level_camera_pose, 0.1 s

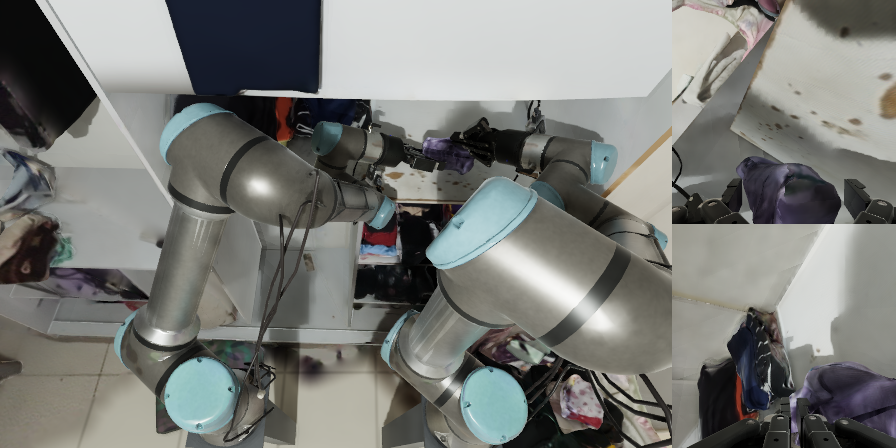R 292 701 652, -63 46 62, 44 87 -20, 9. L 255 779 651, 91 39 12, -31 47 82, 88. Camera 842, 0 86 51, 100 0 0
R573675413437546562544587480009 L564695413591539512469547582088

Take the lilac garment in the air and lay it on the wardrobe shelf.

R573675413437546562544587480000 L564694413591539512469547582046
